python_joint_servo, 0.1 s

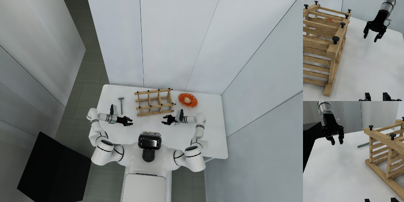R joints 29 112 -65 -47 -109 -87 83, 361 -107 107, 15 81 -57, 97 -23 -7, 40. L joints -29 -109 43 43 126 105 -82, 319 169 115, 9 -82 -57, -94 -26 22, 27. Camera -153 -9 1412, 47 1 -88, 6 -100 2
right.servo_j([0.510, 1.948, -1.143, -0.818, -1.909, -1.525, 1.442])
right.gripper.move(0.040)
left.servo_j([-0.505, -1.910, 0.750, 0.755, 2.207, 1.825, -1.439])
left.gripper.move(0.027)

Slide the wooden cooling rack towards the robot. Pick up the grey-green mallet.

right.servo_j([0.556, 1.924, -1.172, -0.866, -1.934, -1.542, 1.444])
right.gripper.move(0.038)
left.servo_j([-0.491, -1.928, 0.740, 0.816, 2.222, 1.804, -1.509])
left.gripper.move(0.024)
